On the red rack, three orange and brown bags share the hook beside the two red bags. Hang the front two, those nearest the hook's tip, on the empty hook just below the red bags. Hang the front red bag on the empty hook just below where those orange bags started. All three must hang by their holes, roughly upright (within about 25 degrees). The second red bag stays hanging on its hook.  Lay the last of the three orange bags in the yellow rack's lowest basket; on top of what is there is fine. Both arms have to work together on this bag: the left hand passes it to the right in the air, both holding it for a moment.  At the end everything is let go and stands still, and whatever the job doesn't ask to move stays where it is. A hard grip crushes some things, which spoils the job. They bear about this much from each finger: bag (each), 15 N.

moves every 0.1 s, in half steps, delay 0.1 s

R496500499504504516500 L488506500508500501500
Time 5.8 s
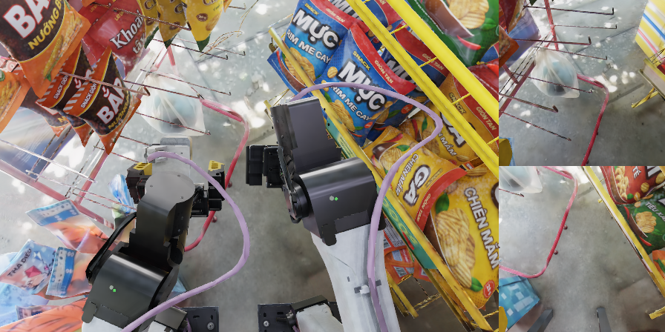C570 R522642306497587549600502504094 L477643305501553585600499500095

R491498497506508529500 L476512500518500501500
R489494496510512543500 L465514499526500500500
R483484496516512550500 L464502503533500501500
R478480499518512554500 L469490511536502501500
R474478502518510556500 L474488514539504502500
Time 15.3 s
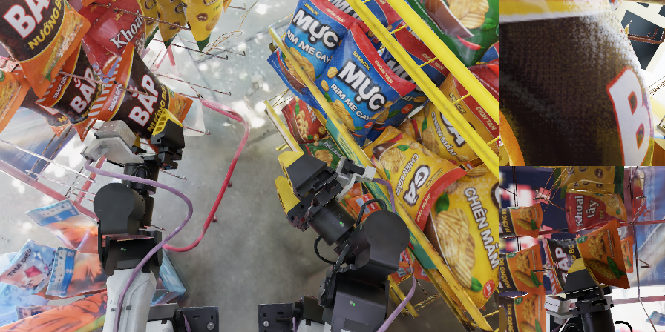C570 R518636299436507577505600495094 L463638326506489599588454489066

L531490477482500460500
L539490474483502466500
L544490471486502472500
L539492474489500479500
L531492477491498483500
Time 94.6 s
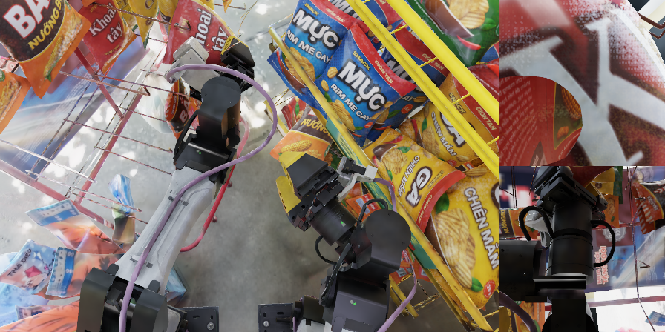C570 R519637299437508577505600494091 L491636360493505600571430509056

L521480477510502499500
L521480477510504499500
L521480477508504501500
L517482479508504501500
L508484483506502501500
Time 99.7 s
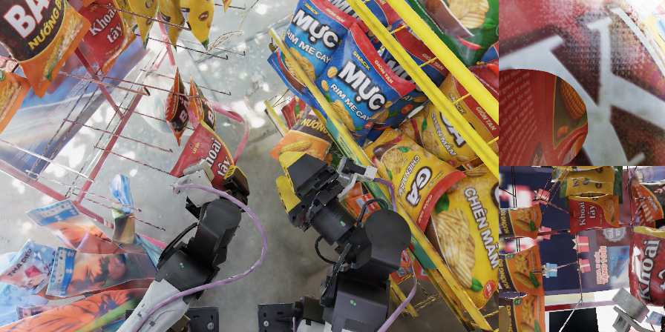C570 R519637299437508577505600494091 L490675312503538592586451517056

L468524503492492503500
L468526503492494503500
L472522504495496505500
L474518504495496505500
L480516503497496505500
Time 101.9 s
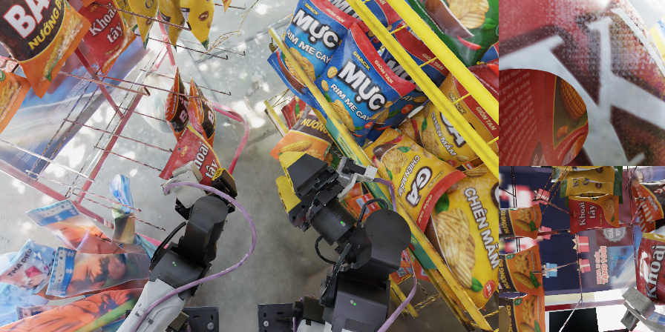C570 R519637299437508577505600494091 L484680313499543590586454523056

L500494502
hold
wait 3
L494504503
L487512506
L481516507
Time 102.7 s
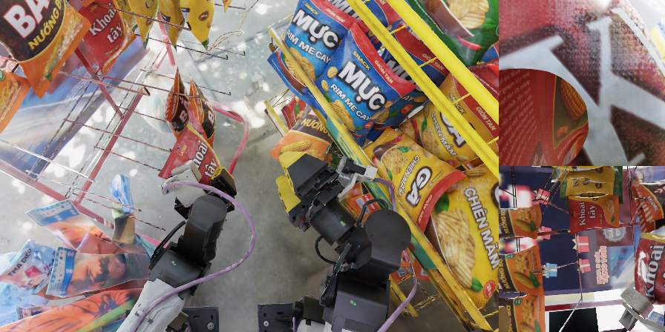C570 R519637299437508577505600494091 L483679313498542591586454523056

L484520504
L492526499498506498500
L495526497498506498500
L493526497498506500500
L493526497496506501500
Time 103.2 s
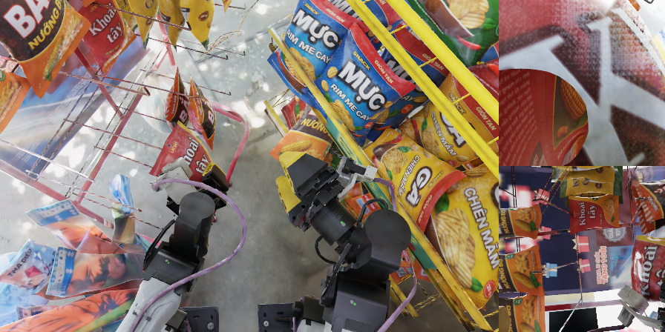C570 R519637299437508577505600494091 L478680315497540591585452524056

L498528498496506501500
L504530497496506501500
L503530495
L501528496
L501524494
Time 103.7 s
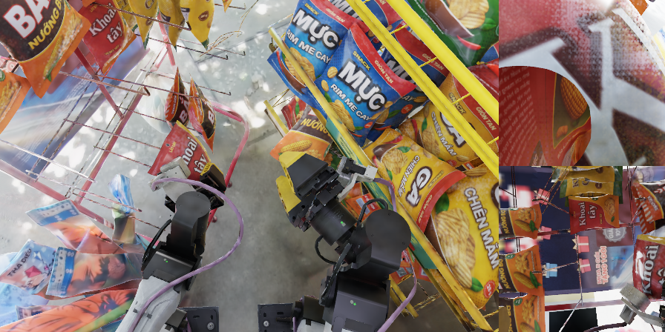C570 R519637299437508577505600494091 L478681316498540592585453523056

L501524494
L501524492
L501524492
L501522494
L501512496
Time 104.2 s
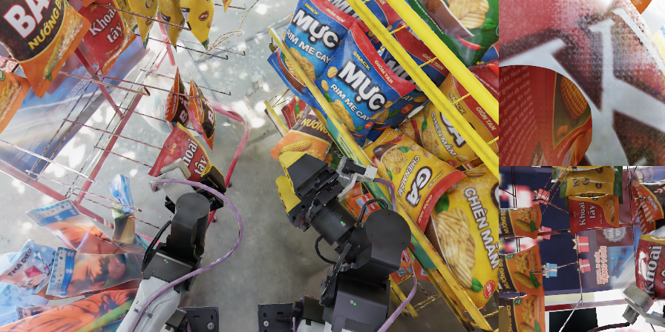C570 R519637299437508577505600494091 L478683315499541591585453523056

hold
hold
hold
hold
L496510501
L492522503
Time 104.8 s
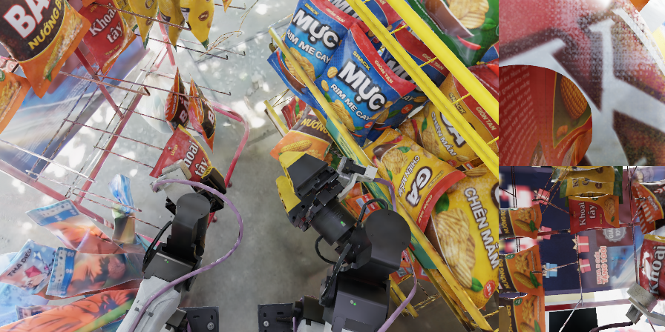C570 R519637299437508577505600494091 L478684315499542591585453523056

L478528501498500514500
L470528502495502531500
L464518503494502543500
L460514504493502550500
L454516501491500550500
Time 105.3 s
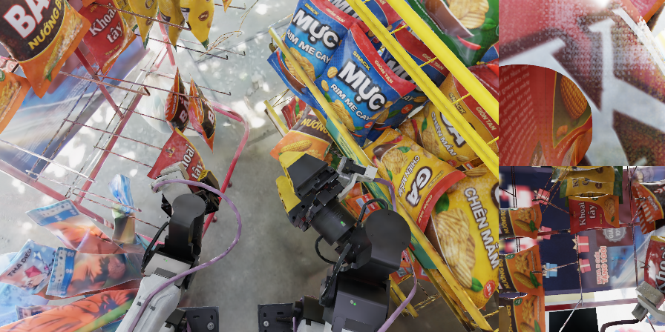C570 R519637299437508577505600494091 L474690315495544589591465523056

L451516499491498550500
L453516499493498548500
L457514498493500546500
L463510497494498539500
L459510498492496540500
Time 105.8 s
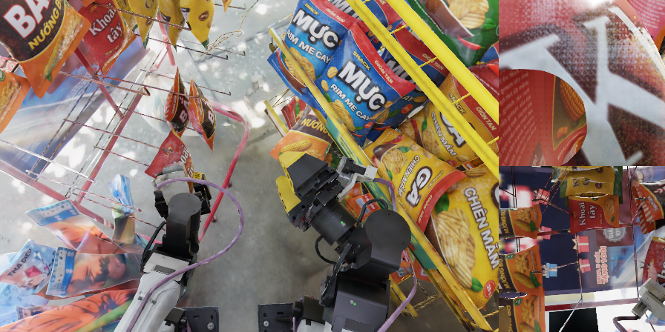C570 R519637299437508577505600494091 L468692315486545588597488522056

L465510499493496531518
L471508498493494523518
L486502498498498512511
L491502497499498506500
L493504497
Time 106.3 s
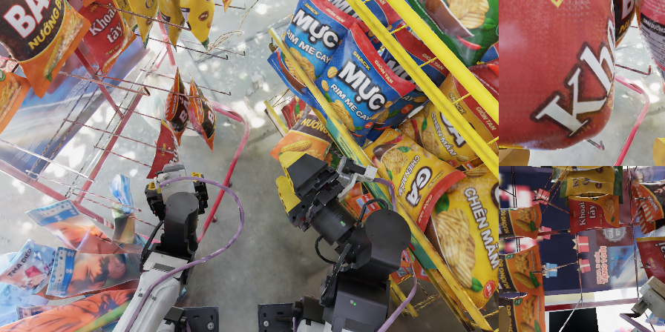C570 R519637299437508577505600494091 L464693315479544587598502522073

L493504497
L501494478492494501500
L506484459488490500500
L517470441479484495500
L528460431472478490500
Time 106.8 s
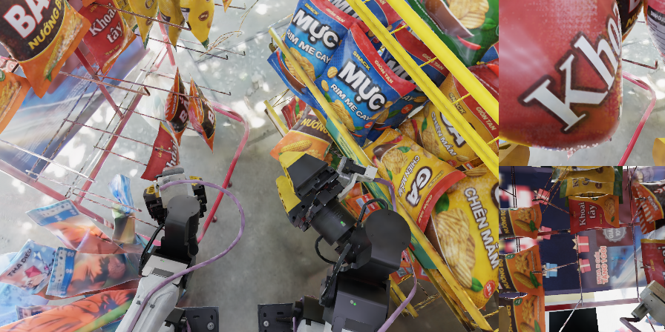C570 R519637299437508577505600494091 L464692312477546586597505524073

L532460427462470489500
L528470415452464491500
L505494426459468498500
L483512442470474502500
L469524454479480505500
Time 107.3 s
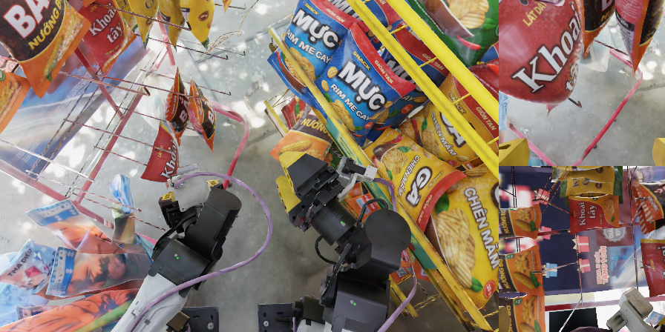C570 R519637299437508577505600494091 L474682303473561574594502534073

L475514469487486506500
L485506482492492503500
L490500487494494503500
L495498493
L497494496
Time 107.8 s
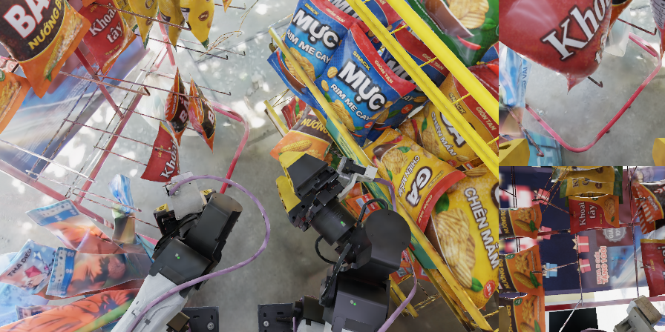C570 R519637299437508577505600494091 L471684300468565569592505538073

L500494500
L500496502
hold
hold
L502498502
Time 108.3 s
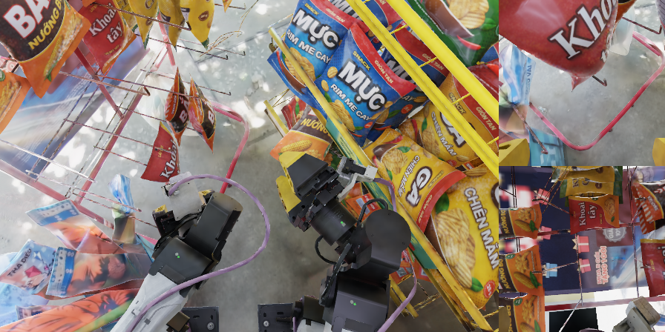C570 R519637299437508577505600494091 L471684299467565568592506539073

hold
hold
hold
hold
hold
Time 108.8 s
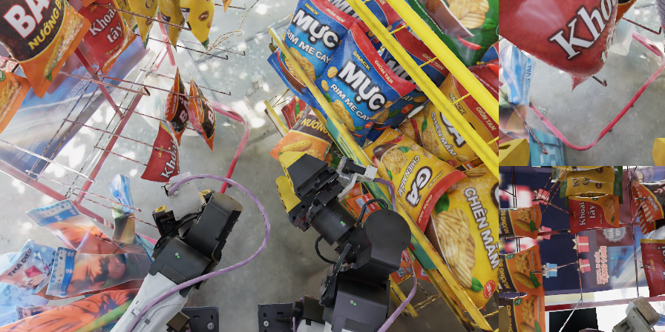C570 R519637299437508577505600494091 L471684299467565568592506539073

hold
hold
hold
hold
hold
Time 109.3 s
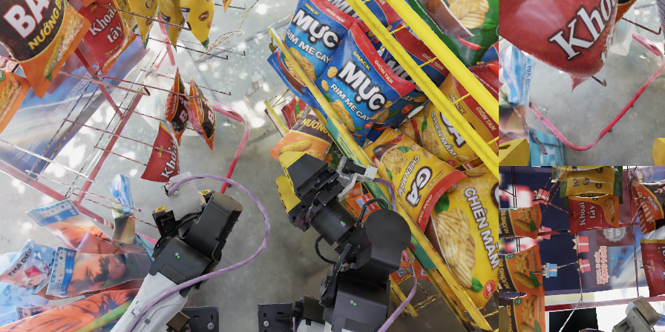C570 R519637299437508577505600494091 L471683299467565568592506539073

done
